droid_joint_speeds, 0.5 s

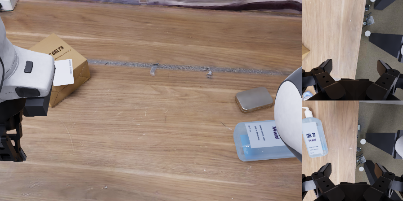R joints 1 -40 0 -154 0 112 44, 327 -246 310, -3 0 -100, -100 -2 3, 85. L joints 1 -38 0 -155 -1 116 41, 335 251 298, -1 -1 -100, -100 -9 1, 85. Camera 21 -5 889, 57 5 -82, 9 -100 0

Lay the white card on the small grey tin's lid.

[0.00, 0.00, 0.00, 0.00, 0.00, 0.00, 0.00, 0.00, 0.15, 0.38, -0.12, 0.08, -0.16, 0.54, -0.73, 0.00]
